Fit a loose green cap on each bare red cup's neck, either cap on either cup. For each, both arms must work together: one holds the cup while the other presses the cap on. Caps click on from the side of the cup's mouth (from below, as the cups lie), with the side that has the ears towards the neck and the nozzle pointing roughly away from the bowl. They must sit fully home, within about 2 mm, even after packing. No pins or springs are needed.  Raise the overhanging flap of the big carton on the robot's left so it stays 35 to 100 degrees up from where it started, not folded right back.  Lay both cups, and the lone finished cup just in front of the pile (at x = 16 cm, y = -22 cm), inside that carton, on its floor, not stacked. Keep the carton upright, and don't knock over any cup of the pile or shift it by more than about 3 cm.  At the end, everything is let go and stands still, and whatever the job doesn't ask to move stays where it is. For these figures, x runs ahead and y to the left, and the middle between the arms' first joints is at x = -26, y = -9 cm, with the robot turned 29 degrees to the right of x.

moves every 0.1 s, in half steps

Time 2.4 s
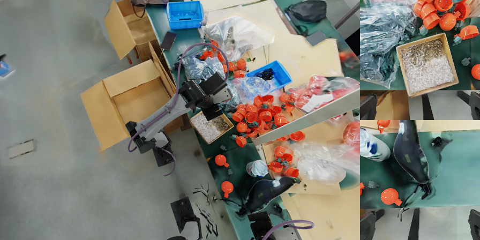C574 R581683201543589515533500405090 L537682320542589517537501407090

L526506505509488492494
L553512510521478483494
L584544479524478478500
L602562455528478473500
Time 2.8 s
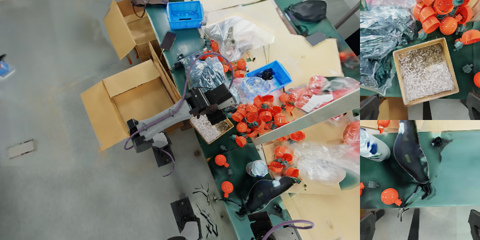C574 R581683201543589515533500405090 L544690315542588523538505408084

L616574437529480472500
L623576438529478469500
L629576440530476467500
L632584439529474469500
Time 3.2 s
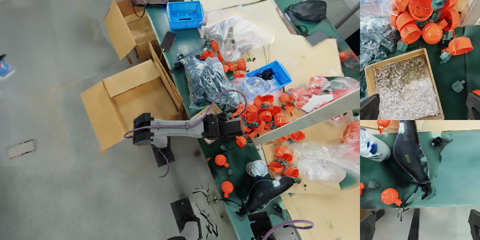C574 R581683201543589515533500405090 L561708300546582533538515409084

L630590435527478471500
L628592431525482471500
L609592450522484474500
L593592463519488479500
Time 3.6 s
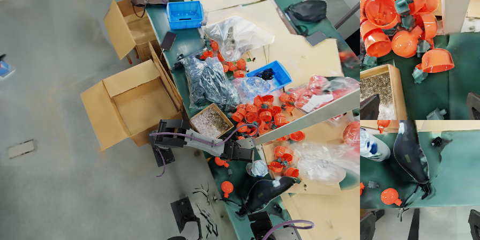C574 R581683201543589515533500405090 L577729286548576543540525412084

L563570493513488482500
L543550510510488487500
L525516517507490488500
L515502514506492489500
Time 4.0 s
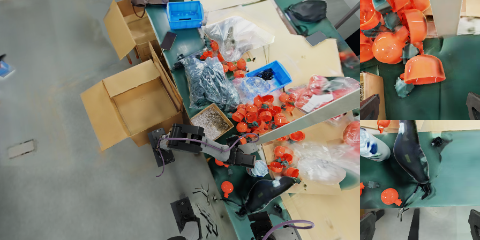C574 R581683201543589515533500405090 L583738285550573546542526413084

L508496513504492491500
L503500512505494494500
L500502513505494496500
L498502513504494498500
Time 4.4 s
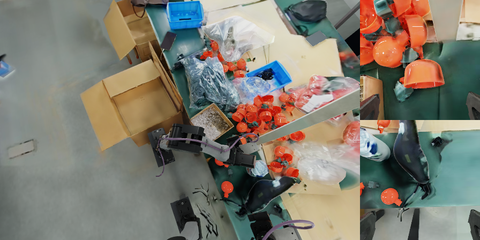C574 R581683201543589515533500405090 L584737285551572547544526414084

L499502512504494498500
L498504509
L498504506
L499504504
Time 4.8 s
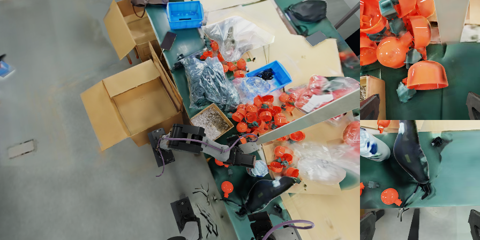C574 R581683201543589515533500405090 L584737286551570549546527415084

hold
hold
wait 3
L510508503498498499500
L521514506499494494500
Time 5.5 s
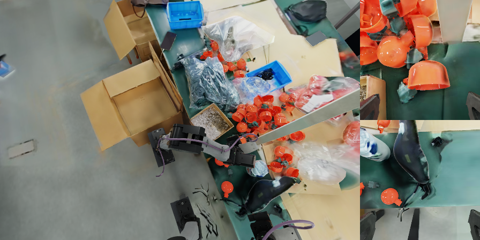C574 R581683201543589515533500405090 L584738287550571550546527416084

L527534511498494496500
L532544514499494494500
L532544517499496494500
L531542516499498494500
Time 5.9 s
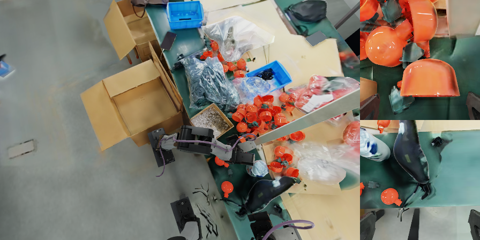C574 R581683201543589515533500405090 L586748290547571552549528418084

L526532512
L521526509498502496500
L516514502
L510506497
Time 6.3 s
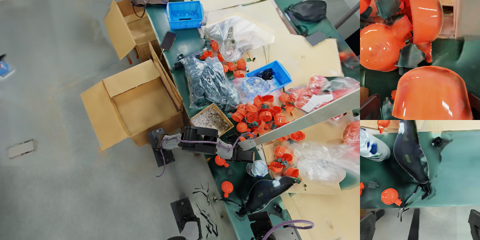C574 R581683201543589515533500405090 L588753292547571553551527419084

L506502495
L505500494
L505500494
L502502494
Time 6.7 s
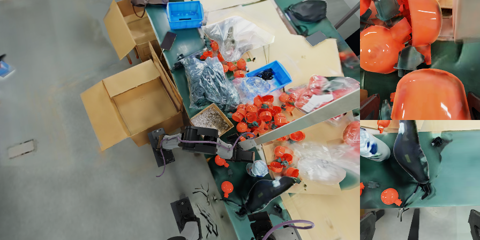C574 R581683201543589515533500405090 L589752292548570553551527418084

L502502494
L502502494
L501502496
hold
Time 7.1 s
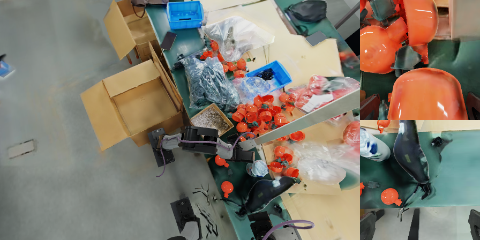C574 R581683201543589515533500405090 L589753292548571552549527417084

hold
hold
hold
L500498500500500500460
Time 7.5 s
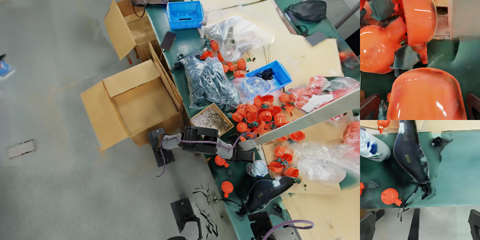C574 R581683201543589515533500405090 L589753292548571551549527417075

L500498500500500500460
L500500500500500500460
L500500500500500500460
L500500500500500500460
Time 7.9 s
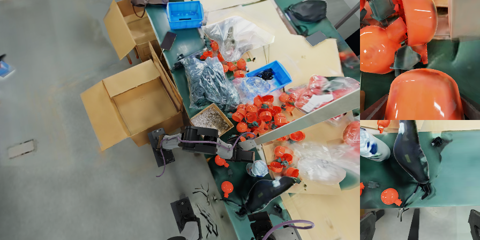C574 R581683201543589515533500405090 L589753292548571551549527417060

L500500500500500500460
R504508528502478494460 L484482498501500508490
R506518558504456491460 L468466499502500517490
R497542596507426490471 L462416491501506516490
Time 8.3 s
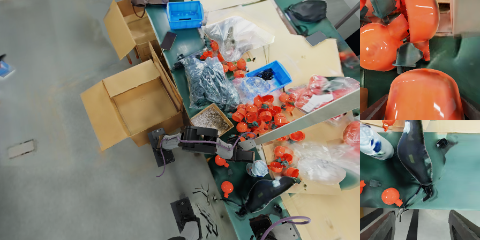C574 R581687204541589520542500409049 L586752292545573552548529417060

R487554623507406490492 L461368483497512510490
R479562633510394490500 L428358503493518510490
R478562634511390488500 L389378524488522516490
R480564628512388491500 L344424542488522526490
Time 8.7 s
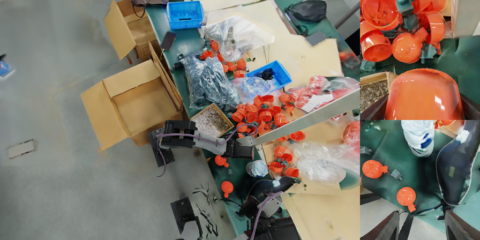C574 R578698223526588540580503441044 L576731293547576545541526413060

R480566625512386491500 L322458558489520534490
R476566620512386494500 L322476555489516532490
R472564617514386495500 L328476550488514526490
R467564613515386497500 L334482547488508519490
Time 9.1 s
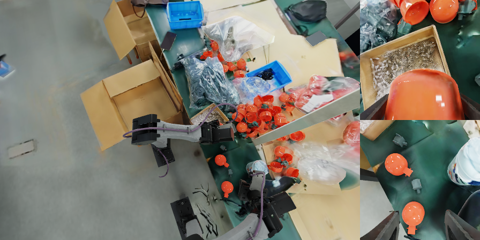C574 R575712241499587549600506492044 L549725305540583539536525410060

R468558611515386497500 L335490545488504516490
R471552614518386496500 L340498542487502510490
R467552613517388501500 L347504536487502508490
R466566620516394502500 L357504539490502500490
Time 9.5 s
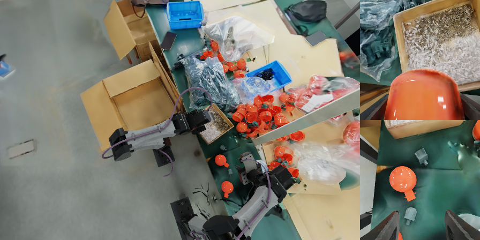C574 R574724260475585546589502546044 L524722316537584539544521413060

R467576626513398502500 L367504542495502494490
R462586609511418506500 L368506561503496492490
R455592589507436508500 L373506577512494491490
R448574541500462513500 L376516594519496492490
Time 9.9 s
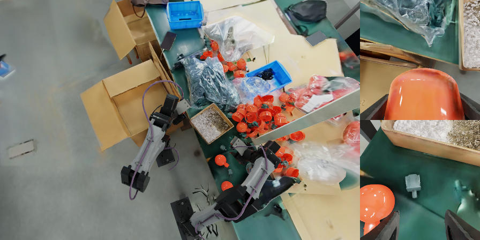C574 R572740279459584535563498578044 L496723331529583548564521426060

R453554515499478514500 L382522609526502492490
R467524500500490513500 L405538624535514494490
R475510496500494510500 L421548636544522496490
R478506493499496512500 L449566637551532496490
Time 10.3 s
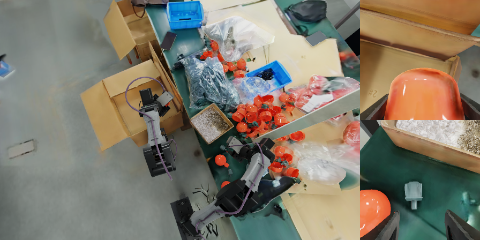C574 R570745281457584533558498582044 L476737346529581551570518431060

R478506493499498512500 L460574638554532498490
R476506492498498513500 L469584630551530499490
R476504492498498513500 L470592625548524499490
R480502493497498510500 L474604603538518499490
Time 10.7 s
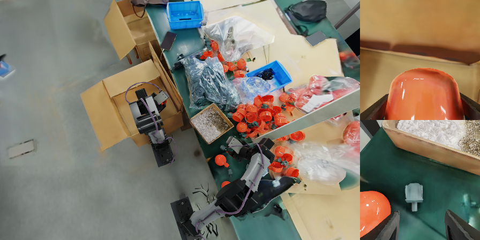C574 R569745281455583534557498582044 L471761358538576552565518426060

R483504492496498509500 L478608589533512500490
R486504492496500509500 L482586577530510500490
R489502494496500505500 L486572565527508501490
R494500498 L490544553523506500490
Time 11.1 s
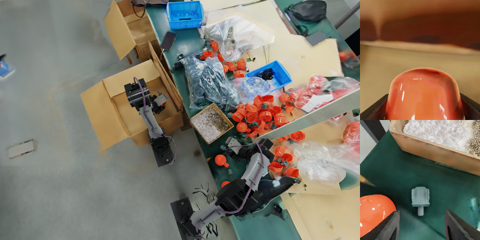C574 R567745280452582532557501582044 L469782365540574554563521425060

L494532541520504500490
L501524526515504497490
L506526512509504494490
R502496501 L507514508506504492490
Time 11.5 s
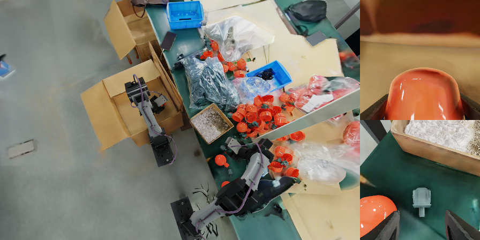C574 R567746280452582532557502582044 L468788367539573556562524426060

L507502508506504495490
L507494508506504495490
L507494508506504495490
R503496500 L509496504504504495490
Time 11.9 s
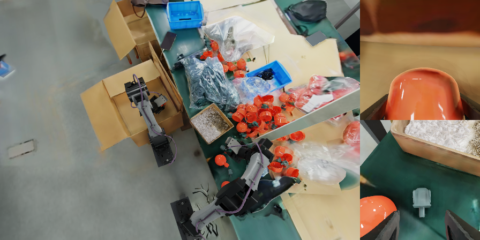C574 R566746280452582532557502582044 L468789368539572557562525426060

L510496503502504494490
L509496502502504494490
L507496500
L507498498
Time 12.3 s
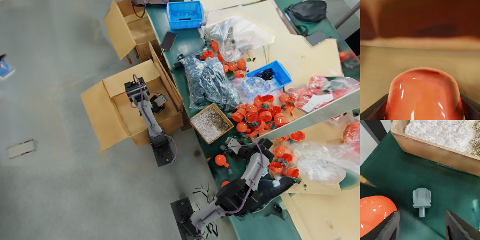C574 R566746280452582532557502582044 L469788369541570558561525425060

L504500498
hold
L501502496
hold
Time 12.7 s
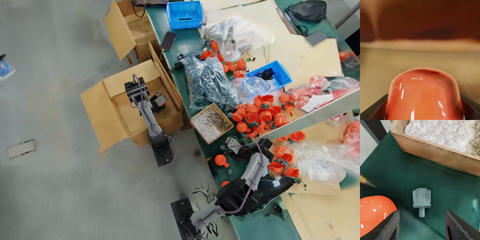C574 R566746280452582532557502582044 L469788369542570558561525425060

hold
hold
hold
hold
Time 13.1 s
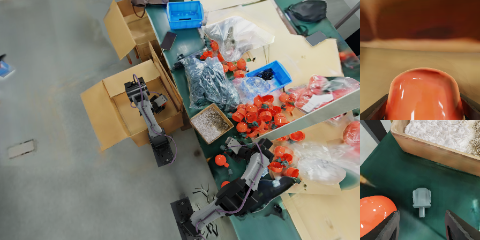C574 R566746280452582532557502582044 L469788368542570557561524425060

hold
L500500500500500500523
L500500500500500500523
L500500500500500500520
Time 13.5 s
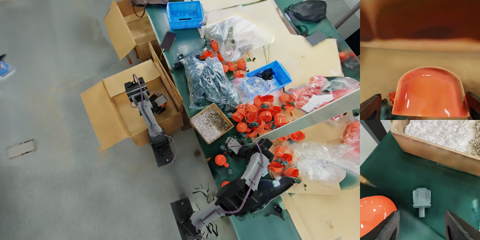C574 R566746280452582532557502582044 L469788368542570557561524425081

L500500500
hold
hold
R502512504 L497480488497498498500
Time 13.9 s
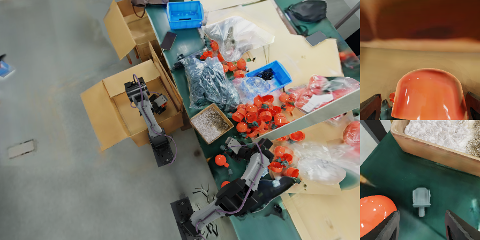C574 R567745280452582532557501582044 L469788368543570557561524425081

R504524508502500497500 L495460474492496494500
R499542512 L457404497508476496500
R492560511 L419352531526456499500
R488564513 L406374551533432493500
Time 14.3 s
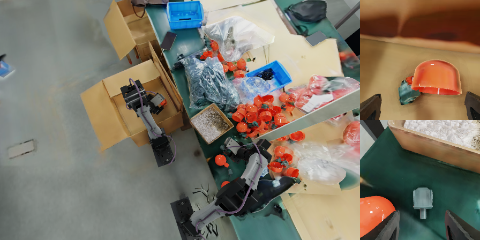C574 R566749280452582532557501582044 L462775367535567565571526435081

R488564516501498498500 L409416557531416483500
R491556516502498501500 L425472546523404473500
R490556513 L423492542519396469500
R491554506 L417492550523390473500
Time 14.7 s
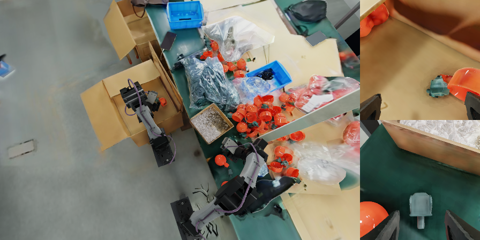C574 R565752281454582533557499582044 L453775369512562577594517472081

R489550502496500505500 L414482557528388476500
R492542504496500505500 L415482559529390479500
R492538504496500505500 L415484559529394482500
R492536504496498505500 L420480575527410488500
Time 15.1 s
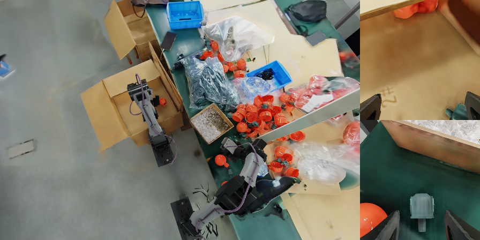C574 R564754281454582533557499582044 L446778376483559579598507517081

R492536504496498505500 L427484583524426491500
R493530502 L429490587519446495500
R498516503 L434506580508462496500
R502502504 L443500565500476497500
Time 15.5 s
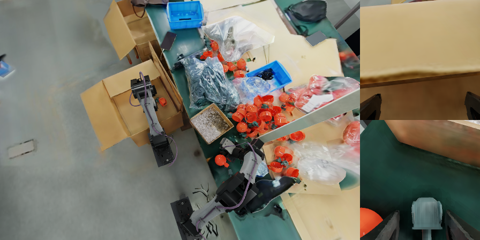C574 R563759281452582531557502582044 L437777392468552579593501537081

R502498504 L453484555497484498500
R500498503 L464452538496486499500
L467418533499488502500
L464382543505490504500
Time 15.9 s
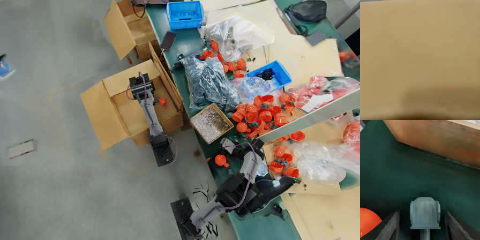C574 R563759281452582531557502582044 L435776396468559574592501539081

L459362557512490507500
L455364569514490508500
L454368573514492508500
L453380575511492506500
